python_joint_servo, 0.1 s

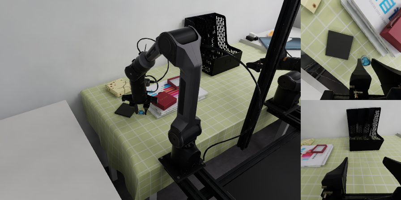R joints 1 0 -1 1 25 2, 170 -293 154, 94 3 -35, 1 -100 -5, 100. L joints 5 96 -45 -15 40 60, 278 291 42, 10 -14 -98, -69 -73 3, 31. Camera -362 667 631, 68 -45 -58, -55 -83 0
right.servo_j([0.017, -0.002, -0.011, 0.021, 0.438, 0.039])
right.gripper.move(0.100)
left.servo_j([0.082, 1.667, -0.778, -0.260, 0.700, 1.041])
left.gripper.move(0.031)

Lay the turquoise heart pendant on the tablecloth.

left.servo_j([0.062, 1.679, -0.703, -0.305, 0.600, 1.104])
left.gripper.move(0.028)
